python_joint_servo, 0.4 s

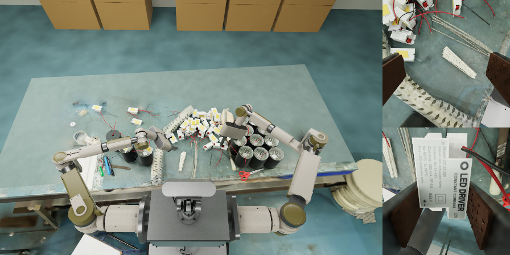R joints -7 59 -74 -69 -84 -140, 501 -227 189, -28 32 -90, -4 -94 -33, 39. L joints 10 52 -110 -75 56 -15, 486 107 228, 23 -47 -85, -86 -51 4, 83. Camera -140 0 1424, 53 -1 -85, 0 -100 1
right.servo_j([-0.125, 1.029, -1.292, -1.212, -1.474, -2.437])
right.gripper.move(0.039)
left.servo_j([0.168, 0.905, -1.922, -1.316, 0.971, -0.260])
left.gripper.move(0.083)

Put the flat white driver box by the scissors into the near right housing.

right.servo_j([-0.144, 0.926, -1.018, -0.840, -1.717, -2.139])
right.gripper.move(0.033)
left.gripper.move(0.084)
